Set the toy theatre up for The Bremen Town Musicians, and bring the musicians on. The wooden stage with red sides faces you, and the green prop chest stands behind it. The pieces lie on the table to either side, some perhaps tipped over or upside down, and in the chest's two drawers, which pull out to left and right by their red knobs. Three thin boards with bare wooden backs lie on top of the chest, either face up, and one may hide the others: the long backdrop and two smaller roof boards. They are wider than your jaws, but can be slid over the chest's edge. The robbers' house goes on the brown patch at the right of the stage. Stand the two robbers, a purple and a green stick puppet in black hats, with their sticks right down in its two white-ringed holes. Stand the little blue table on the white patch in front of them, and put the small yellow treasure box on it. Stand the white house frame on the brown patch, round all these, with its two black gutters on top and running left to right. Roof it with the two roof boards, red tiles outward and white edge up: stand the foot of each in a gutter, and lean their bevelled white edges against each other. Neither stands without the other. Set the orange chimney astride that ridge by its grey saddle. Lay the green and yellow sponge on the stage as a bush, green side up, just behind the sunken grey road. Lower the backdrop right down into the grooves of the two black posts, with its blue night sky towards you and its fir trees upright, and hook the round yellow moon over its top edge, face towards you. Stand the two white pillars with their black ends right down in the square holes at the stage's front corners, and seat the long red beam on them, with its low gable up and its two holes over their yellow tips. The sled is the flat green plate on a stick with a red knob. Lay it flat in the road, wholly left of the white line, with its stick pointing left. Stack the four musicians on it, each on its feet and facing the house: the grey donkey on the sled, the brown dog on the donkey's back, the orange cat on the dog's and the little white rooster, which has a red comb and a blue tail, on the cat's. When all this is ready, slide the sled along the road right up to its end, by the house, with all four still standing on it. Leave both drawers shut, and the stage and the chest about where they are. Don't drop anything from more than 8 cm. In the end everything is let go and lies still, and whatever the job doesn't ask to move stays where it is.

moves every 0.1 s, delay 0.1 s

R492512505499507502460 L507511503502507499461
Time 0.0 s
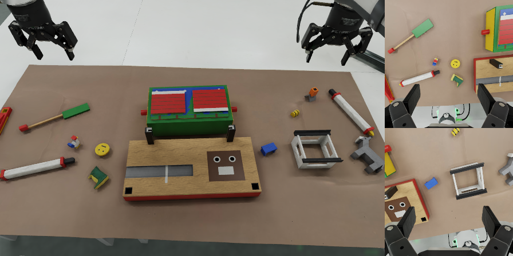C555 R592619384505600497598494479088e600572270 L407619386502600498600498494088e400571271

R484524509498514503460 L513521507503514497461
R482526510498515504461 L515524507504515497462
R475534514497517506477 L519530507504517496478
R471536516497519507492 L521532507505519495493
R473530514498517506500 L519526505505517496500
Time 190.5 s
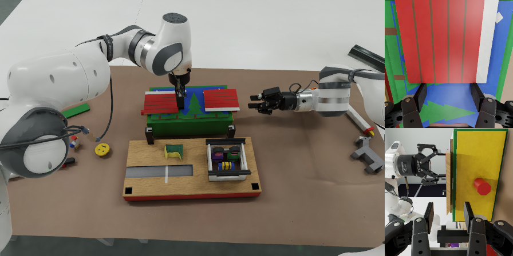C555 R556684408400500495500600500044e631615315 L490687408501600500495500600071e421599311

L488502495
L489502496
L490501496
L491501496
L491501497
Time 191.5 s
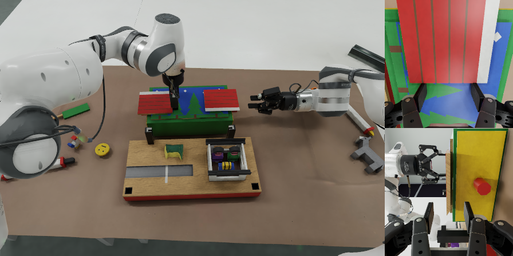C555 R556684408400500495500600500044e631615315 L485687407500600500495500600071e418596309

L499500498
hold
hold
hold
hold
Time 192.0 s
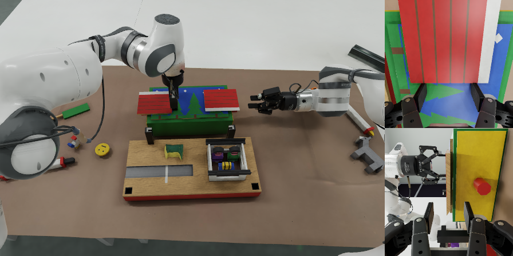C555 R556684408400500495500600500044e631615315 L484687406500600500495500600071e418595309

hold
L502493501
L504486501
L505474501
L505464501
L505457500
L506454500
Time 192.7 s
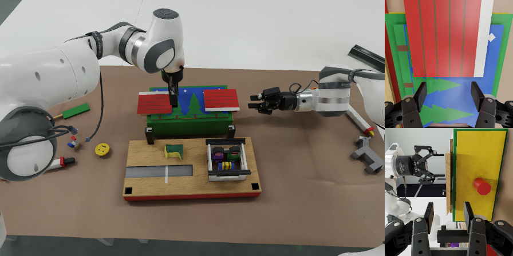C555 R556684408400500495500600500044e631615315 L484681407501600501495499600071e418594307

L505450499493496496500
L503448499488492491500
L494458501484489487500
L484470505482487485500
L476486508481486484500
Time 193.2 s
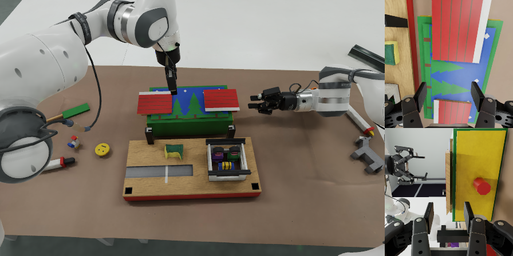C555 R556684407400501495501600500044e631615315 L484662404509599492488509599071e416593307

L474496509481486484500
L474502509480486484500
L475503507480486483500
L475502505480486483500
L474501504480486483500
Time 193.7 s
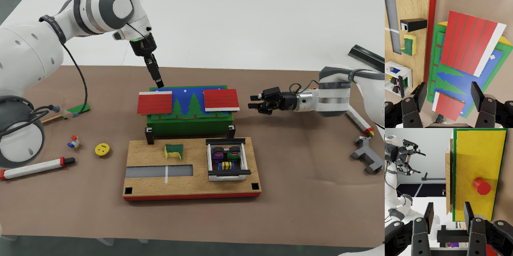C555 R556684407400501495501600500044e631615315 L472659405531591474474535590071e408596311

L474499503480486483500
L474498503480486484500
L474498503480485484500
L474498503479485484500
L473498502479485484500
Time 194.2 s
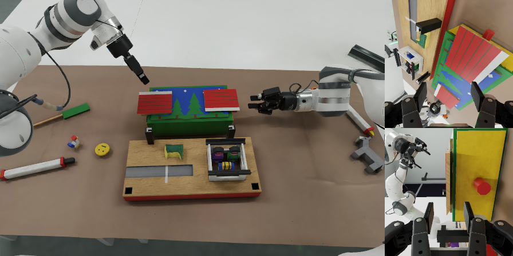C555 R556684407400501495501600500044e631615315 L460659406554575463469559575071e397599315

L472499501479486483500
L473500500479486483500
L473501499479487483500
L474502498478487483500
L475503498478487483500
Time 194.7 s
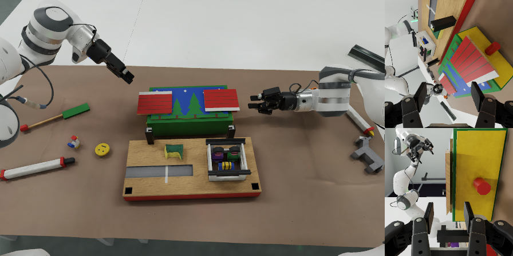C555 R556684407400501495501600500044e631615315 L448659408575554461471579553071e387603317

L477508498478487483500
L479513498479487483500
L484522498479488482500
L488529498479488482500
L494537499480489483500
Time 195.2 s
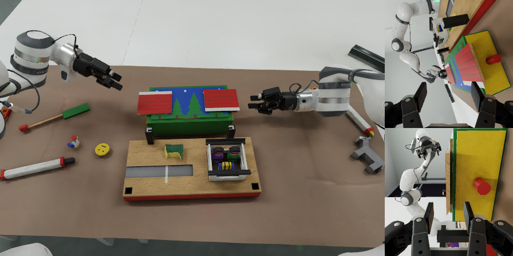C555 R556684407400501495501600500044e631615315 L438664408590529467481594528071e377607318

L499540501482490485500
L502538503485491487500
L504526504489494491500
L509518503492496493500
L512512502494497494500
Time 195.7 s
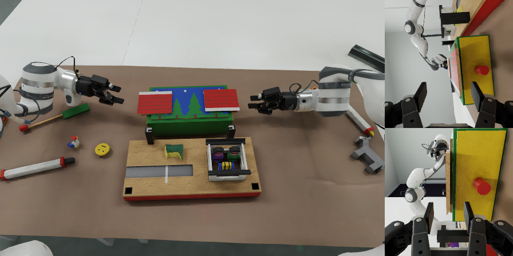C555 R556684407400501495501600500044e631615315 L436678407597509476493599509071e371613320

L514509502495498495500
L515509501496498496500
L514508502497499496500
L513508502497499496500
L512507502497500496500
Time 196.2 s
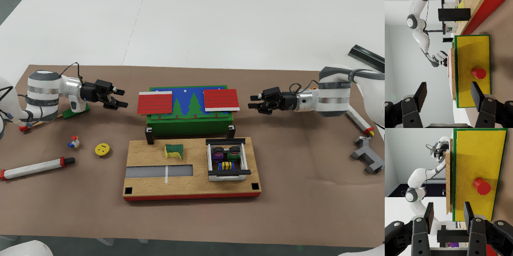C555 R556684407400501495501600500044e631615315 L439682406598505479496600503071e371614320

L512508502498500496500
L512508503498499496500
L511506504499500496500
L509504504499500497500
L508502504500501497500
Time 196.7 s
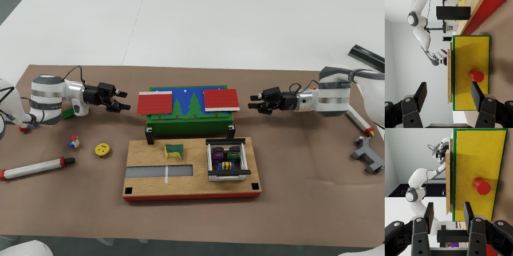C555 R556684407400501495501600500044e631615315 L441684406598502481498600500071e371615320

L507501504
L507501504
L507501504
L506501505
L503501505
